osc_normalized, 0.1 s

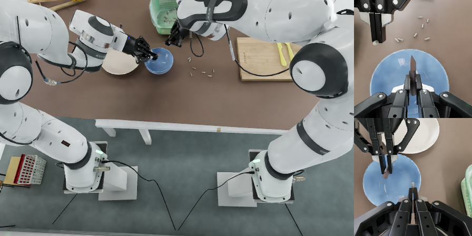R 468 61 119, 1 58 -81, 100 3 4, 4. L 414 122 88, 6 -76 -65, -100 -8 0, 11. Camera -199 -11 923, 37 2 -93, 5 -100 0

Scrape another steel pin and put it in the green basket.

[0.078, -0.019, 0.009, -0.003, -0.011, -0.014, 1.00, 0.002, 0.002, 0.001, 0.000, 0.000, 0.000, 1.00]
